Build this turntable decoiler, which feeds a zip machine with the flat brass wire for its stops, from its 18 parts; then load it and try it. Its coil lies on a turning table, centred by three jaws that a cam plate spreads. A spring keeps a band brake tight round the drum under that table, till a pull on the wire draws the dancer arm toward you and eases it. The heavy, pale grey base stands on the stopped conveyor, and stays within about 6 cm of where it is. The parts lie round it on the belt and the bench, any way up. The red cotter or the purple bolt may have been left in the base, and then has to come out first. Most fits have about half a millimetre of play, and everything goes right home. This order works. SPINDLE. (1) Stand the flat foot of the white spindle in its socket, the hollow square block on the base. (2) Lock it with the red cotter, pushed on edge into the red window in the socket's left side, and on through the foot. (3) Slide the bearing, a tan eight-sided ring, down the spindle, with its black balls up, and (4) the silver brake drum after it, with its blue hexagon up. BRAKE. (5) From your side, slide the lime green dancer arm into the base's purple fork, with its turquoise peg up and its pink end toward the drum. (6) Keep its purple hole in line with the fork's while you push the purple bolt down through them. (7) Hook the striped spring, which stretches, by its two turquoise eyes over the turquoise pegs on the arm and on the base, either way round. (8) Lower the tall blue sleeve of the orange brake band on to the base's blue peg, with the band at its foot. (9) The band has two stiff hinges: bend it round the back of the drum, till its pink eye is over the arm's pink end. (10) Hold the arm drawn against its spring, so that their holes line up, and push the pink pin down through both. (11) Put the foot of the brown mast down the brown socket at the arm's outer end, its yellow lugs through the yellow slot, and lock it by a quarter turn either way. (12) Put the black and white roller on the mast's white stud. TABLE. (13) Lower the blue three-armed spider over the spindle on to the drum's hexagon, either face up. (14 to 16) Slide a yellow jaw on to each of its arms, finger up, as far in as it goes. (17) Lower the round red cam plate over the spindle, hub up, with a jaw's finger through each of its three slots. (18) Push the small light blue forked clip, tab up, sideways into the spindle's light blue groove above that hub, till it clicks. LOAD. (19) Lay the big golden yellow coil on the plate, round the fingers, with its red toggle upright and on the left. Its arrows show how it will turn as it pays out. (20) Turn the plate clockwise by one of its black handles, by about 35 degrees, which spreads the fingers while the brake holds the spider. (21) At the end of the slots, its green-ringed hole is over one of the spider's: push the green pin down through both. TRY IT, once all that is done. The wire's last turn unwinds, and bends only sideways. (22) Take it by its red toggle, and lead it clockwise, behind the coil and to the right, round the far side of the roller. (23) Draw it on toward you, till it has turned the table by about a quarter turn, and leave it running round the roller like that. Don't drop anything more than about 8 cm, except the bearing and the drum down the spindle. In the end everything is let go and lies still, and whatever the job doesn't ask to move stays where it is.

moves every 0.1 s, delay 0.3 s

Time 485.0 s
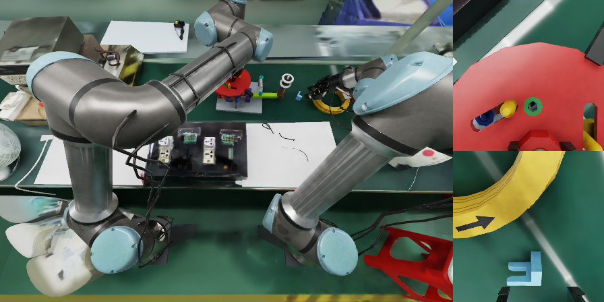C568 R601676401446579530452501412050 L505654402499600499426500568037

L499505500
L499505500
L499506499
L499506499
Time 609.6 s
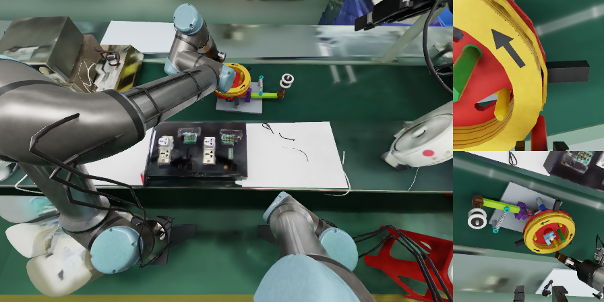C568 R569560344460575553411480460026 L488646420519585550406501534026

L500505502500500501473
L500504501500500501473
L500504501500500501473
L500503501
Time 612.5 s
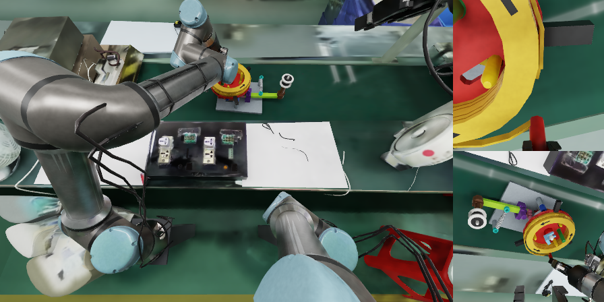C568 R569560344460575553411480460026 L490648431518585549406500534015

L506500521
L509500519
L511500518
L514500517
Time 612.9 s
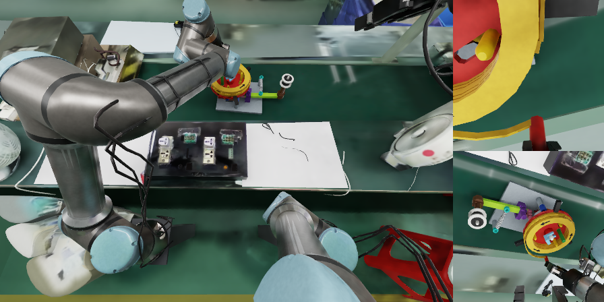C568 R569560344460575553411480460026 L492648436518585549406500534015

L516500516
L518500516
L518500516
L519500516
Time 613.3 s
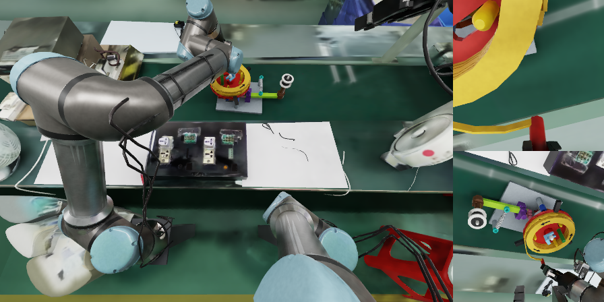C568 R569560344460575553411480460026 L494648441518585549406500534015

L517499515
L519499513
L520499511
L521499510
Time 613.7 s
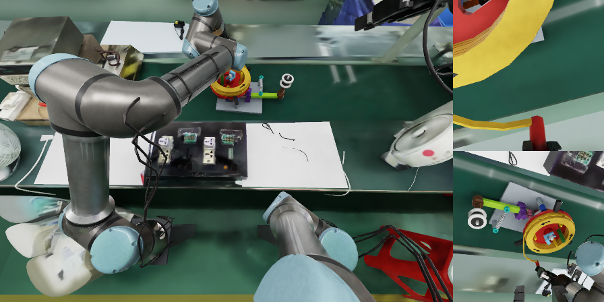C568 R569560344460575553411480460026 L499648445518585549406500534015

L522499509
L523499509
L523499509
L524499509
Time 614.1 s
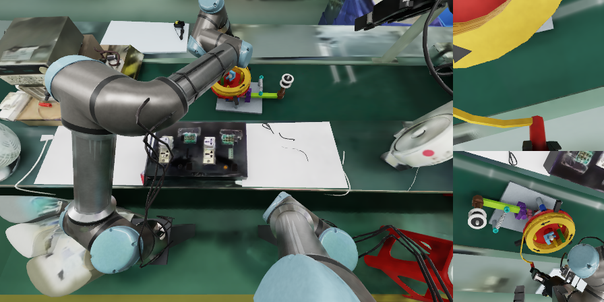C568 R569560344460575553411480460026 L503649448518585549406500534015

L522499508
L523499506
L523499504
L524499503
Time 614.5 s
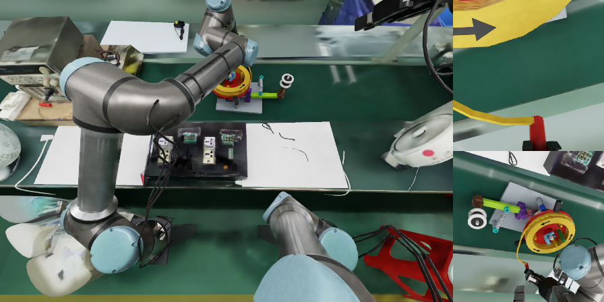C568 R569560344460575553411480460026 L509649450518585549406500534015

L524499502
L525499501
L525499501
L525499501
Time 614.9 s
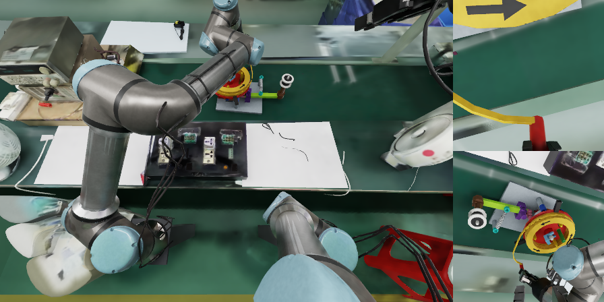C568 R569560344460575553411480460026 L514649451518585549406500534015

L524499501
L524499500
L524499499
L524498497
